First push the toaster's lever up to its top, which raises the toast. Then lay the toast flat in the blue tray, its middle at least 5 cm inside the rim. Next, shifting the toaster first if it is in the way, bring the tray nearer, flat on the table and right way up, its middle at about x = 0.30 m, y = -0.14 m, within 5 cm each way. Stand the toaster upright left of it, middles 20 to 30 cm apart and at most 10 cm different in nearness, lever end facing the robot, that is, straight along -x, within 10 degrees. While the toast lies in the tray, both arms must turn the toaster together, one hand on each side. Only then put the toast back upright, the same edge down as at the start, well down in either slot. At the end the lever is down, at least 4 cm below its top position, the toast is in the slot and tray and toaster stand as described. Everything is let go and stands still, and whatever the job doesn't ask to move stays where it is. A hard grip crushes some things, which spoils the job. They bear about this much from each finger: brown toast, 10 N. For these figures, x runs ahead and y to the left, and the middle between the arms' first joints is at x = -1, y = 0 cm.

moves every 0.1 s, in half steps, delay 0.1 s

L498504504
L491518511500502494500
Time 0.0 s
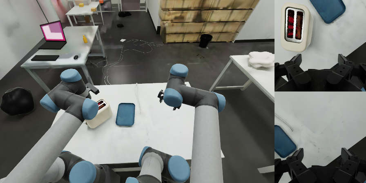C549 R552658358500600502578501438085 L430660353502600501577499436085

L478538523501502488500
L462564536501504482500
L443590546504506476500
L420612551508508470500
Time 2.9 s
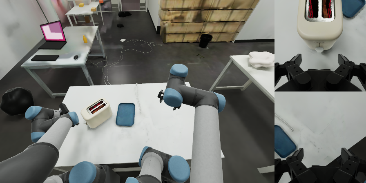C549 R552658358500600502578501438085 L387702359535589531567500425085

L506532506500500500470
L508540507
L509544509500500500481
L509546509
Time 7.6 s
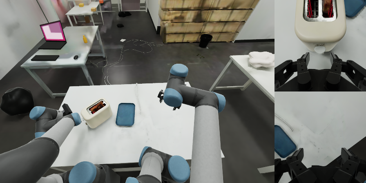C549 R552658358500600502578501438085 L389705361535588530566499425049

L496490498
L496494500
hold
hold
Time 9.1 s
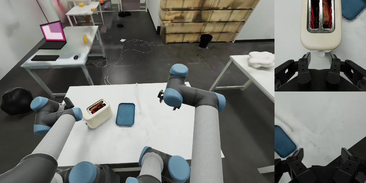C549 R552658358500600502578501438085 L394693365525593526567502426042

L615408578482494537504
L617408580482494537505
L619408580482494537505
L619408582482496537505
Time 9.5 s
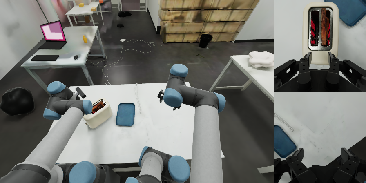C549 R552658358500600502578501438085 L409680375509598517568507427043

L619408582482496537500
L592432562486496527500
L563454540491498519500
L537474522495498512500
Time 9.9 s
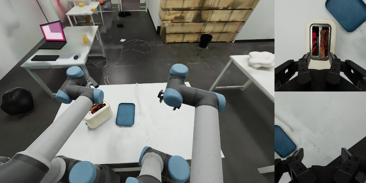C549 R552658358500600502578501438085 L420671383496599511568511428044

L519488509498500506500
L510496505
L504498502
hold
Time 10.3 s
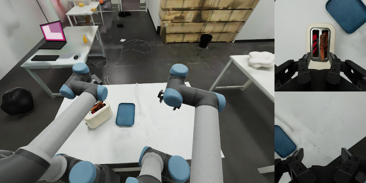C549 R552658358500600502578501438085 L424669385493599510568512428044

hold
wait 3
L498514500
L500526500
L500538498
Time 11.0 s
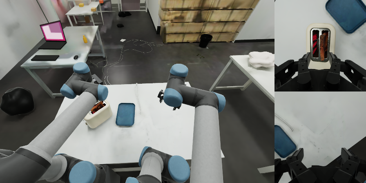C549 R552658358500600502578501438085 L424669386492599510568512428044

L500546498
L498550498
L498552498
L500552498
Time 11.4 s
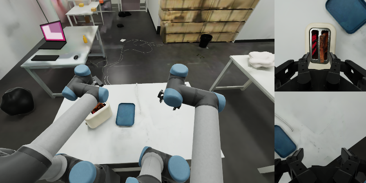C549 R552658358500600502578501438085 L424674386493599510568512428044

L500552498
L500544498
L500542498
L500542498
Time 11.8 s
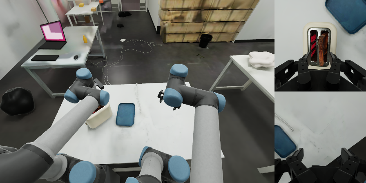C549 R552658358500600502578501438085 L424679386493599510568512428044

L500540498
L498536498
L498534498
L498530498
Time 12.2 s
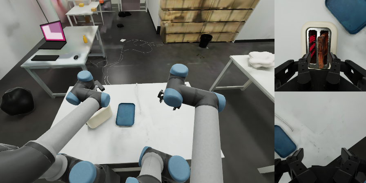C549 R552658358500600502578501438085 L424684386493599510568512428044

L498536498
L498542498
L498546496
L498550496
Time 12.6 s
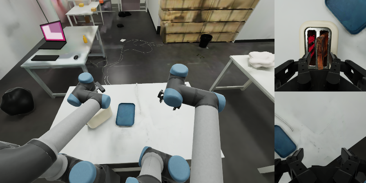C549 R552658358500600502578501438085 L424687386493599510568512428044

L498552496
L498552496
L498554496
L498548498
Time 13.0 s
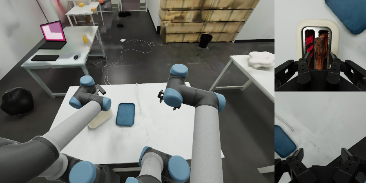C549 R552658358500600502578501438085 L424693386493599510568512428044

L498536498
L498524498
L498516498500500500469
L498510496500500500469
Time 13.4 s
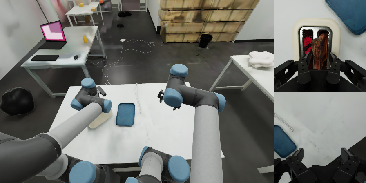C549 R552658358500600502578501438085 L424697386493599510568512428044

L498506496500500500469
hold
L500500498500498500481
hold
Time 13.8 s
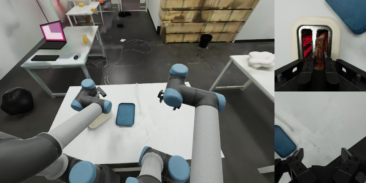C549 R552658358500600502578501438085 L423699385493599510568512428015

hold
hold
hold
hold
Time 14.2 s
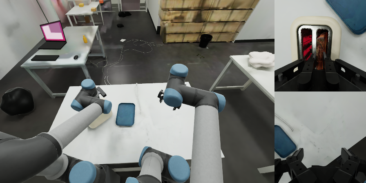C549 R552658358500600502578501438085 L423699385493599510569512428013

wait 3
L502470502
L502442502
L500418502
L500400502
